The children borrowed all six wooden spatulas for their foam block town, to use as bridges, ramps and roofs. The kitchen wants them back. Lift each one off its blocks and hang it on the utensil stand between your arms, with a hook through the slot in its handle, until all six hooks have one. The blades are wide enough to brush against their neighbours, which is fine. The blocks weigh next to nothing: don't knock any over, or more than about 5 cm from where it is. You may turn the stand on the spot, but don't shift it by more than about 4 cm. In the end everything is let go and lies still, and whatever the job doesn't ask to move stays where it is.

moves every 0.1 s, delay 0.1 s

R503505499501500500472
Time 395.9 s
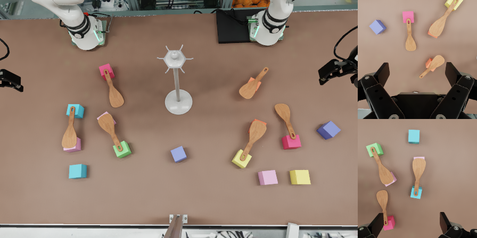C572 R356656322499600505402499483089e354601437 L610650325503600500400503498088e616600443

R507510498501500500472
R514520495504500501472
R520529493506500501489
R525536491507501501500
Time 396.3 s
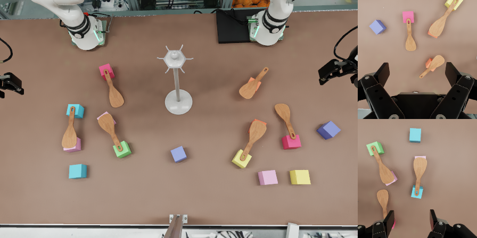C572 R358660321499600508402500482061e355601434 L610650325503600500400503498088e616600443

R526540489508501502500
R524537488507501502500
R523535486505499502500
R523533484504498502500
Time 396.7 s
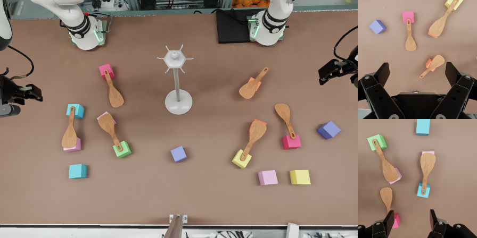C572 R367673320498599516402501481061e356604428 L610650325503600500400503498088e616600443

R523533484504498503500
R516523486502499503500
R517525485502498503500
R518527484502497503500
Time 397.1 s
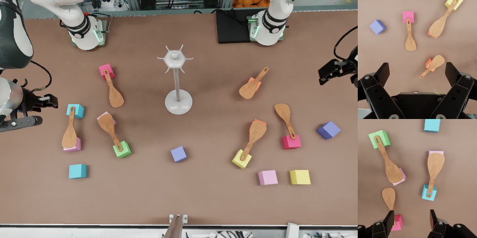C572 R374683318497598521402502478061e358607421 L610650325503600500400503498088e616600443

R521531484502496503500
R516524486502498503500
R517526485502498503500
R518528484502497502500
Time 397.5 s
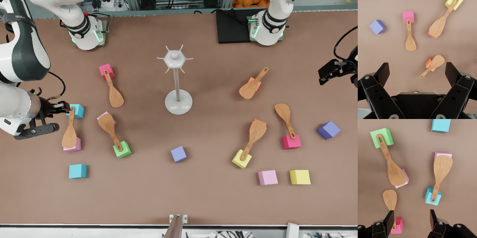C572 R380692316495597524403501475061e360610415 L610650325503600500400503498088e616600443

R521532483502497502500
R516525485501497502500
R518527484502497503500
R519528483502497503500
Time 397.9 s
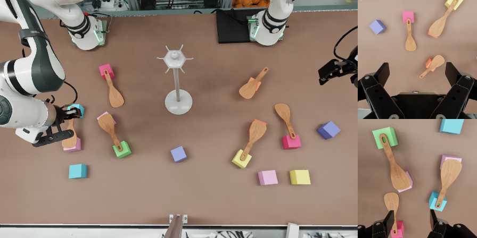C572 R386702314494596527404502471061e362615409 L610650325503600500400503498088e616600443

R522532482502497503500
R517525485501498503500
R518528484502497503500
R519529484502497503500
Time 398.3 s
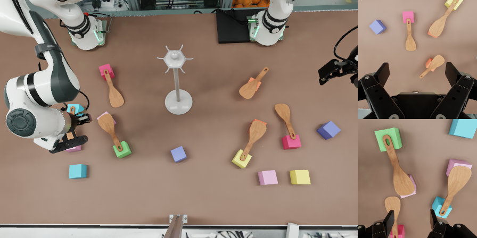C572 R392711312491595530405501468061e365621403 L610650325503600500400503498088e616600443

R522533483502497503500
R517526486502498502500
R518528486502497503500
R519529485503496503500
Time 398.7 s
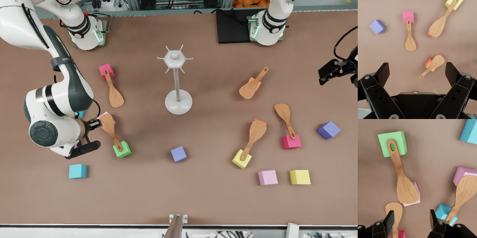C572 R398721310489594532407502464061e368628397 L610650325503600500400503498088e616600443

R521532485503496503500
R517525487503497503500
R517528487502496502500
R517529487502495502500
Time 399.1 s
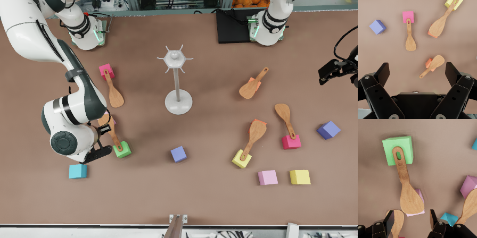C572 R404730307487593534408501460061e372636392 L610650325503600500400503498088e616600443

R518530487501495502500
R514523489501495502500
R513521490501494502500
R510518491500494501500
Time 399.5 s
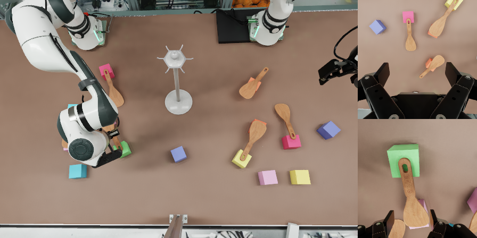C572 R410740306484593534410501457061e376645388 L610650325503600500400503498088e616600443

R508515492500494501500
R506513492500494501500
R505511492500494500500
R503507493500495500500
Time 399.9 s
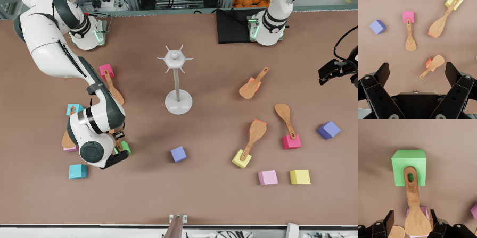C572 R412745305482592534412500453061e378650387 L610650325503600500400503498088e616600443

R501506494500496500500
R500506494500497501500
R500506495499497501500
R501508495499497501500
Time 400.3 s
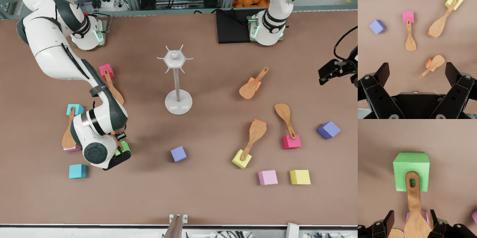C572 R413747304482592534413501451061e379652386 L610650325503600500400503498088e616600443

R501507495499497500500
R501505494499497500500
R500502494
R499500494
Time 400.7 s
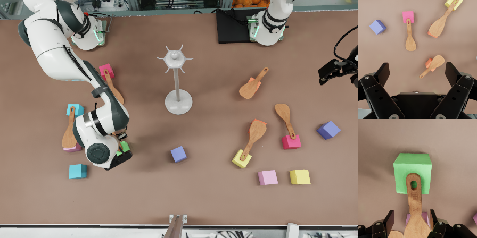C572 R413749305481592534413501450061e379653386 L610650325503600500400503498088e616600443

R500499493
R500499493
R500500494
R500501497
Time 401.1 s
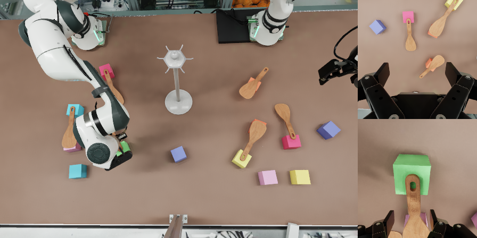C572 R413748304481592533414500449061e379653386 L610650325503600500400503498088e616600443

hold
hold
hold
hold
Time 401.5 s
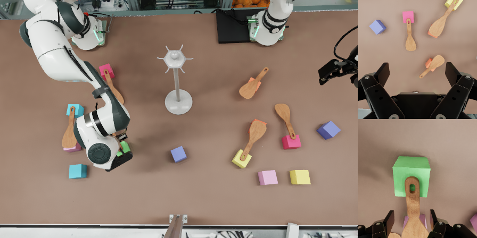C572 R413749303480592533414500449061e379654385 L610650325503600500400503498088e616600443

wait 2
R498503502
R497506504
R495514507
R494519509
R494520510
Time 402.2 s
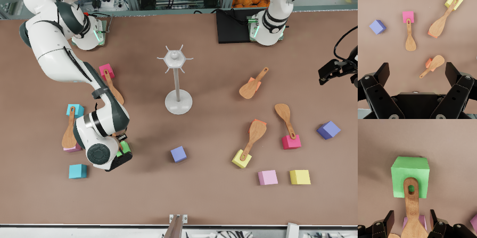C572 R413751303481593533414500449061e379654385 L610650325503600500400503498088e616600443

R494518511
R495514511
R495511510
R495509510
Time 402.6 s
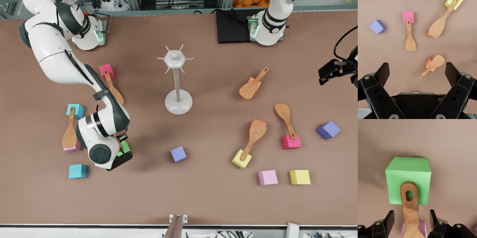C572 R412757305481592533414501449061e378654385 L610650325503600500400503498088e616600443

R495507509
R495506509
R495506509
R495504509
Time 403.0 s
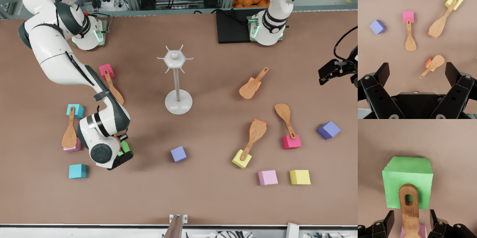C572 R412759305481592533414501448061e378654385 L610650325503600500400503498088e616600443

R496502508
R496500508
R496498507
R496497507
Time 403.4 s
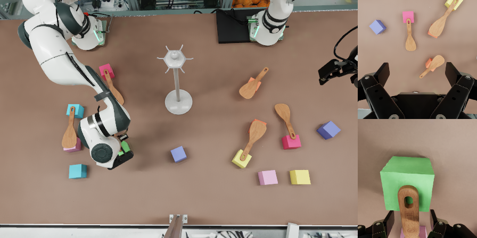C572 R411761306481592533414501448061e378654385 L610650325503600500400503498088e616600443

R496497507
R496497507
R497498508
R497500507
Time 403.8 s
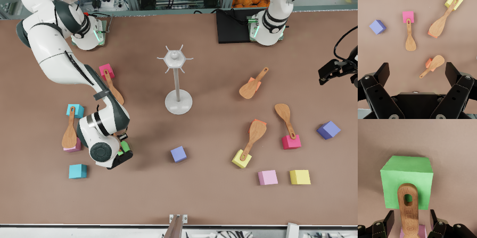C572 R411759306481593532414501448061e378652386 L610650325503600500400503498088e616600443

R499502505501501501460
R500503502501501501460
R500503500501501501460
R501502498500501500460
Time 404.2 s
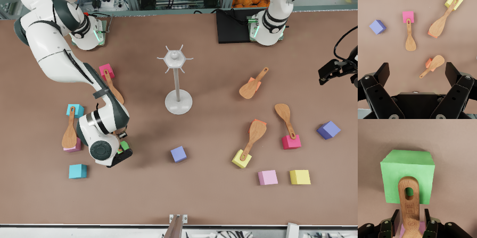C572 R410759308480592533414500449028e377651386 L610650325503600500400503498088e616600443

R501502498500501500473
R501502498500500500474
R501502498501500500474
R501502498
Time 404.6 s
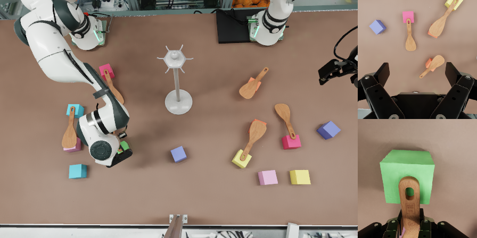C572 R410760308480592533414500449027e377651386 L610650325503600500400503498088e616600443

R501502498
R501501498
R501501498
hold
hold
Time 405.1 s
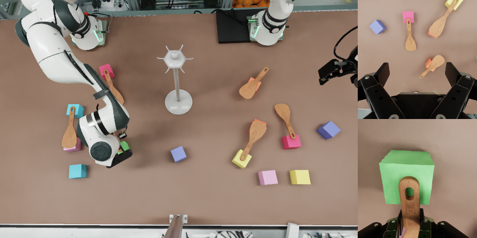C572 R410760308480592534414500449027e377652386 L610650325503600500400503498088e616600443

hold
hold
hold
hold
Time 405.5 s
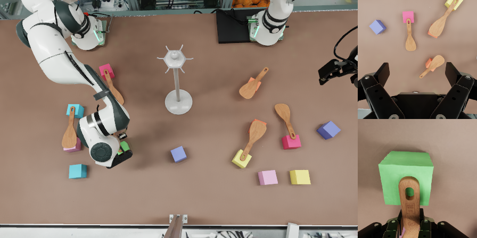C572 R410760307480592534414500449027e378652386 L610650325503600500400503498088e616600443

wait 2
R500494501
R500488501
R502480503496497498490
R504472506493495496490
R507465511489491493490
R507461520487488492490
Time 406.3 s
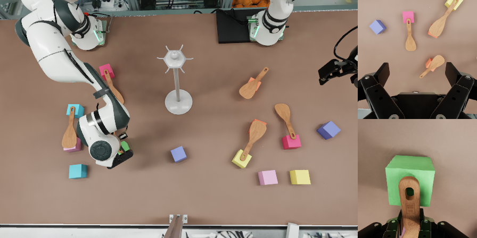C572 R413756305483594528416501446027e377647388 L610650325503600500400503498088e616600443

R508456530486486490490
R507454538485485489490
R509452546484485488490
R510451551484484487490
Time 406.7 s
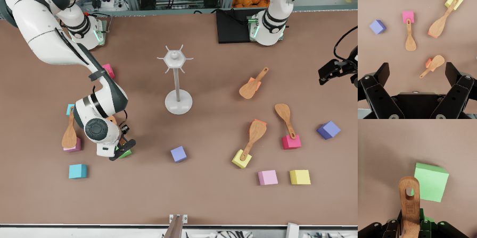C572 R421745308492599511425501434027e374630397 L610650325503600500400503498088e616600443

R514449557485484487490
R517448560486485486490
R520447562487486485490
R520447561487487484490
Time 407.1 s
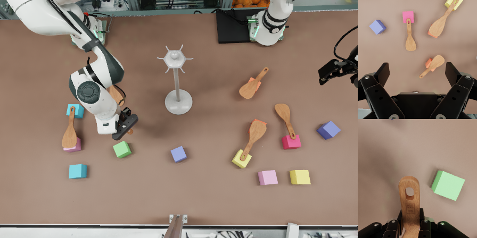C572 R431731319506600497438501422027e369614413 L610650325503600500400503498088e616600443

R520449560487487484490
R519450558487487485490
R518452557488488485490
R519453555488488485490
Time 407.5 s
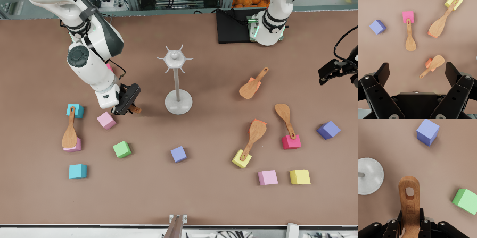C572 R444715334527596489452504413027e366604431 L610650325503600500400503498088e616600443

R518454552488488485490
R518456549488488484490
R518459546489489484490
R517462543489489483490
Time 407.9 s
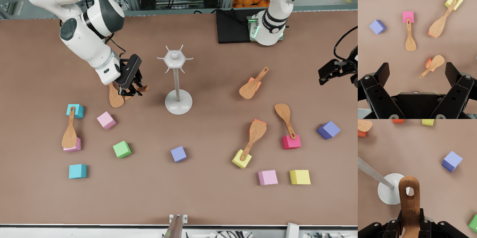C572 R456701348547587487467504406027e365599447 L610650325503600500400503498088e616600443

R514467538490489482490
R511470533491489482490
R507476527493489482490
R505480523495489482490
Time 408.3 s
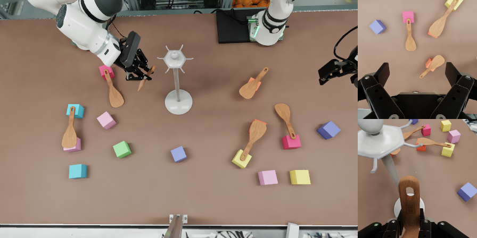C572 R465691358565575489482501402027e363598456 L610650325503600500400503498088e616600443

R502485518497491484490
R498490513498493487490
R495493510499496490490
R494496509499498493490
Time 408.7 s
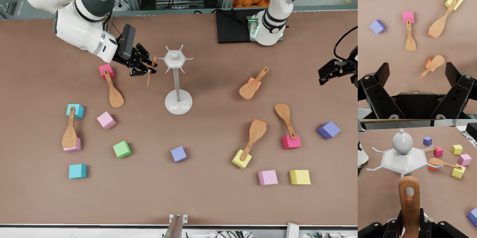C572 R469687362577564495494500400027e362598457 L610650325503600500400503498088e616600443

R495498507500499495490
R496499507500500496490
R497500506501500496490
R496500504501501497490
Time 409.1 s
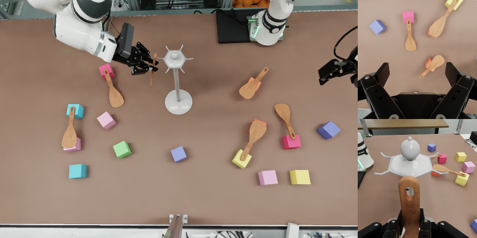C572 R471686364579561497497499400027e362598457 L610650325503600500400503498088e616600443

R494501502501501497490
R492502500
R492502500501502498490
R491503499501503499490
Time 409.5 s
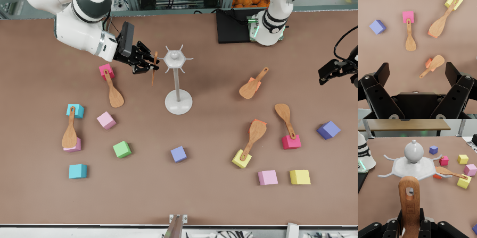C572 R471686364580560498498499400027e362598457 L610650325503600500400503498088e616600443

R492503500501503499490
R492503500
R493503501
R495501502
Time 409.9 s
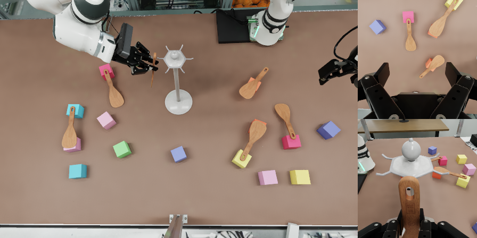C572 R470687364581559497496501400027e362598457 L610650325503600500400503498088e616600443

R497499502
R498497502
R499496502
R498497501
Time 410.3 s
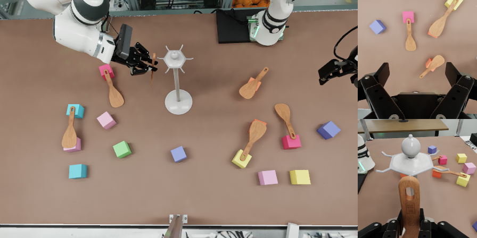C572 R470687364581559497496501400027e361598457 L610650325503600500400503498088e616600443

R499498501
hold
hold
hold
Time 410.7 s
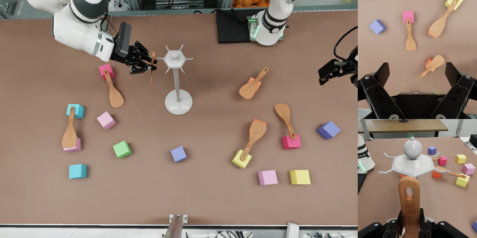C572 R469686364581559497496500400027e361598458 L610650325503600500400503498088e616600443

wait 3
R503502499
R504503499
R506504499501499500490
R507505499
R506505499
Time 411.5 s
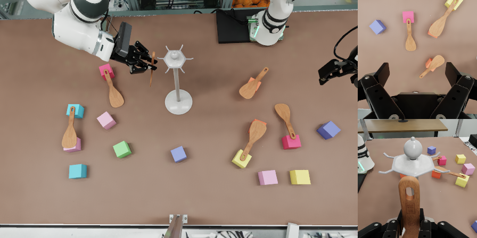C572 R469686365581559496496500400027e361598458 L610650325503600500400503498088e616600443

R506505498
R505505497
R505505497
R505505497
R505505497
R505504497
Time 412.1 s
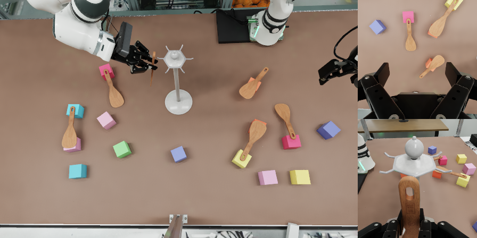C572 R470687365580559497496500400027e361598458 L610650325503600500400503498088e616600443

R504502496
R504499495
R503497496
R501497497
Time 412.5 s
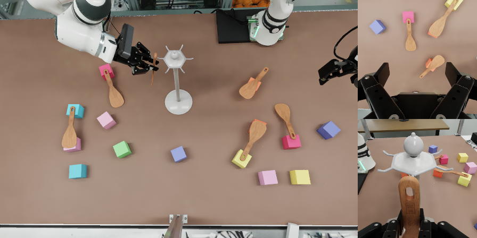C572 R471688364580559498496501400027e362598456 L610650325503600500400503498088e616600443

R500498499
hold
hold
hold
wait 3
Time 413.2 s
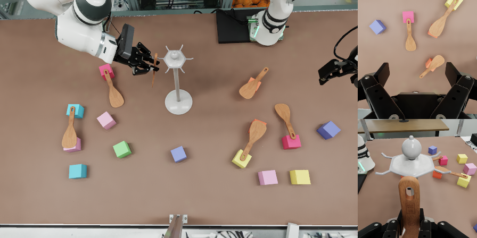C572 R471687364581559497496501400027e362598456 L610650325503600500400503498088e616600443

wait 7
R501500501
R503501502
R505501502501499499490
R507502501
R508502500
R510503500501499499490
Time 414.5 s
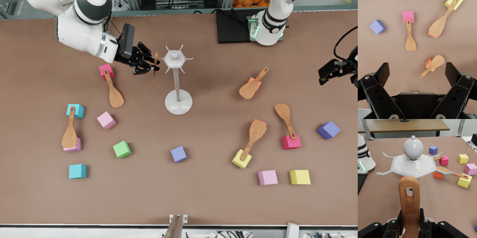C572 R472687365581559498497501400027e362598456 L610650325503600500400503498088e616600443

R511505499
R512506498
R512507497
R512507496
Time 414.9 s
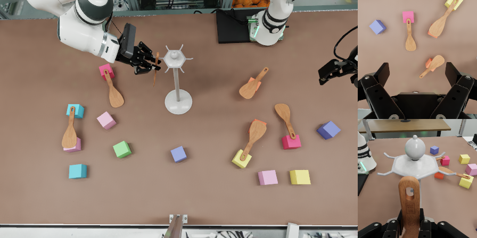C572 R473688366581559499498501400027e363598455 L610650325503600500400503498088e616600443

R510506496
R509504496
R508502496
R508501496
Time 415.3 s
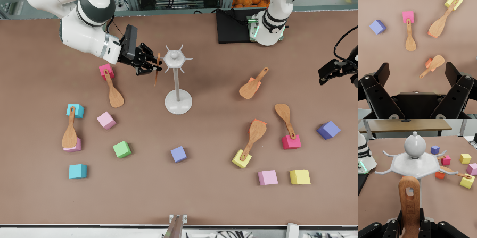C572 R474689366581559499498501400027e363598454 L610650325503600500400503498088e616600443

R507501496
R507501496
R505502497
R503502498
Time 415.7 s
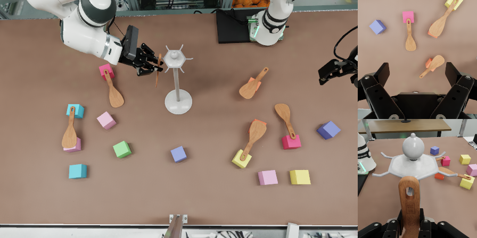C572 R475690365581559499498501400027e364598453 L610650325503600500400503498088e616600443

hold
hold
R498498500
R498498501
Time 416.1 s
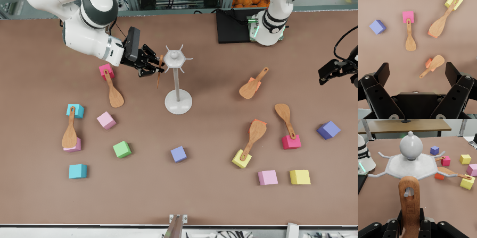C572 R476690364581559499498502400027e364599452 L610650325503600500400503498088e616600443

R498498501
R498498501500499500522 L501505500501500500472
R498498501500499500522 L502509499502500500472
R498499501500499500522 L503519498504500500472
R499499502500499500514 L505528497505500501487
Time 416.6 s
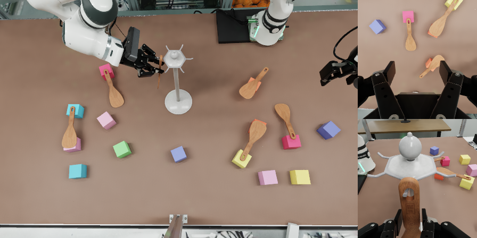C572 R476690364581558499498501400048e364599452 L610652325503600501400503498059e616600442

R494496503 L508539496506500501500
R490493503 L510546495506500501500
R489492503 L508537495504500501500
R482488504 L508538496503500501500
